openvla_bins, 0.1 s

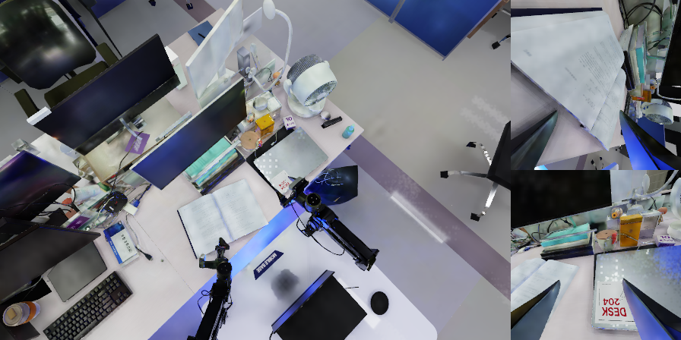R 130 66 1282, -69 -58 43, 72 -59 36, 87. L -162 351 1276, -21 -62 76, 13 -79 -60, 87. Camera 1373, 0 -30 -95

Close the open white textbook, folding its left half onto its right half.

128 128 128 128 128 128 255 127 126 129 128 128 128 255
